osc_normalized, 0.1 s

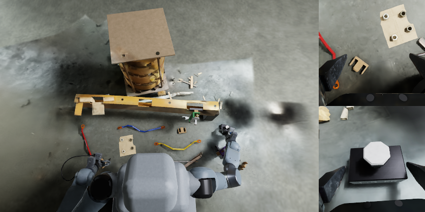R 408 -665 25, 67 -19 -71, -26 -96 0, 101. L 154 378 234, 43 -6 -90, -15 -99 0, 101. Camera 57 -22 1546, 36 -2 -93, -2 -100 1

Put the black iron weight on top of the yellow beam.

[0.005, -0.001, -0.006, -0.001, -0.001, -0.007, -0.47, 0.000, 0.000, 0.000, 0.000, 0.000, 0.000, -1.00]
